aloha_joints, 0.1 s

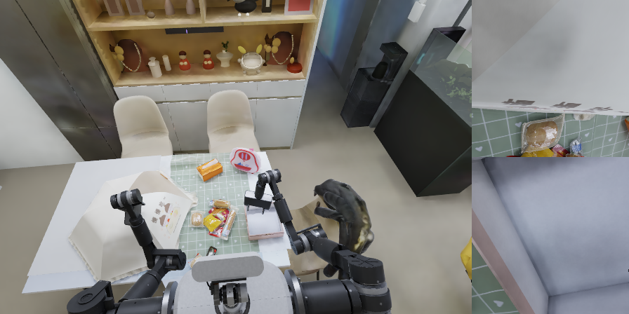R joints -57 96 76 -81 9 116 35, 524 -153 101, -6 8 -99, -29 -96 -6, 80. L joints 39 107 -94 -104 23 135 -78, 489 435 251, 31 0 -95, 95 -1 31, 80. Camera -103 -16 1342, 64 -4 -77, -9 -100 -2
[0.678, 1.867, -1.641, -1.812, 0.409, 2.352, -1.365, 1.00, -0.993, 1.671, 1.333, -1.412, 0.154, 2.033, 0.610, 1.00]

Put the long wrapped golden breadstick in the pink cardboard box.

[0.673, 1.866, -1.641, -1.809, 0.408, 2.353, -1.365, 1.00, -0.939, 1.785, 1.222, -1.290, 0.123, 1.972, 0.786, 1.00]
